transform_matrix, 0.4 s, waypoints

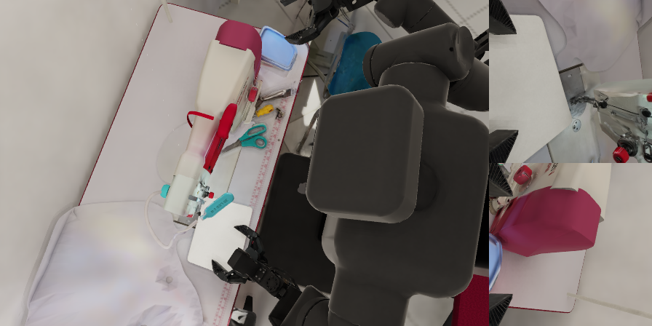R 266 -435 212, 75 31 -58, 37 -93 -2, 108. L 244 172 29, 73 -22 -65, -29 -96 0, 108. Camera 192 116 1019, 6 -19 -98, -96 -30 0
right matrix: 0.544 0.372 0.752 0.266 0.200 -0.928 0.315 -0.435 0.815 -0.021 -0.580 0.212; gripper: 0.108
left matrix: 0.617 -0.290 0.731 0.244 -0.188 -0.957 -0.221 0.172 0.764 0.000 -0.645 0.029; gripper: 0.108

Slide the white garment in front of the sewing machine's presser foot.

left matrix: 0.614 -0.295 0.732 0.257 -0.188 -0.955 -0.227 0.161 0.767 0.002 -0.642 0.001
